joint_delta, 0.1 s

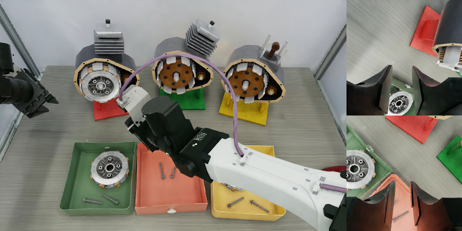R joints 49 104 78 -3 8 -9, 361 77 173, 66 56 -49, 72 -66 21, 22. L joints 9 96 83 -36 0 -37, 439 357 182, 64 10 -76, 58 -71 40, 31. Camera 4 0 709, 60 1 -80, 2 -100 0

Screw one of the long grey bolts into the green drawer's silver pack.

R528559575401446511499 L514511514439535488501
